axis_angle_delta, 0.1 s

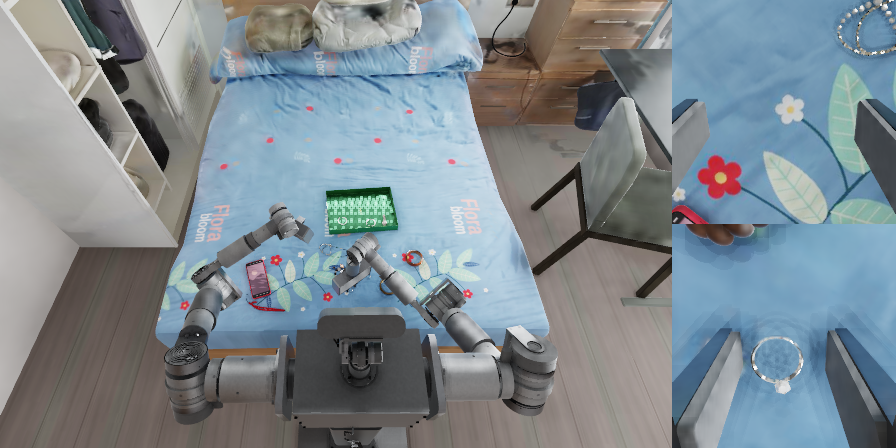R 436 -1 6, 7 3 -100, 58 -81 2, 30. L 596 198 153, 29 -11 -95, -54 -84 -7, 54. Camera -186 30 1382, 56 2 -83, -1 -100 -2

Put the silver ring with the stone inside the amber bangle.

right position: 0.0 0.0 -0.2; rotation: 0.35 0.93 0.13 0.5; gripper: 3.0
left position: 0.0 0.0 0.0
